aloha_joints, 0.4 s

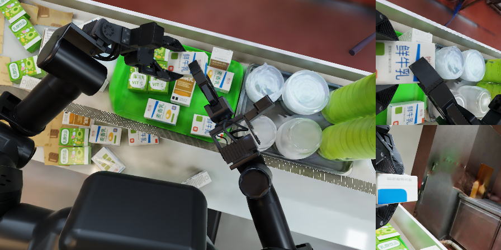R joints 12 -26 25 -118 -88 10 -4, 426 -2 324, 74 66 -13, 10 -30 -95, 38. L joints -22 33 -27 -123 -10 51 -71, 427 44 321, 15 -68 -71, -99 -14 -8, 61. Camera 165 -42 1144, 12 3 -99, 25 -97 0
[-0.377, 0.572, -0.469, -2.140, -0.176, 0.893, -1.242, 0.60, 0.207, -0.454, 0.430, -2.059, -1.530, 0.171, -0.062, 0.37]

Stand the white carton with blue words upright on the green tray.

[-0.060, 0.448, -0.154, -2.115, 0.022, 0.521, -1.110, 0.49, 0.076, -0.597, 0.429, -2.272, -1.449, 0.326, -0.382, 0.25]
